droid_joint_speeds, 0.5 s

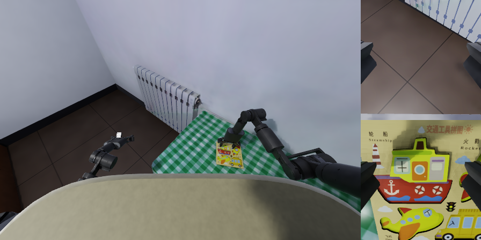R joints -58 79 73 -64 18 90 20, 540 -316 33, 3 0 -100, -18 -98 -1, 74. L joints -81 -90 105 -99 19 44 -21, 605 414 76, 75 2 -66, 0 -100 -3, 78. Torso joints 203. Base. Camera 116 4 842, 64 1 -77, 0 -100 -2

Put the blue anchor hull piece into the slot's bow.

[-0.49, -0.51, 0.17, -0.87, 0.35, 0.31, 0.11, 0.01, 0.00, 0.00, 0.00, 0.00, 0.00, 0.00, 0.00, 0.00, 0.000, 0.000, 0.000, 0.000]
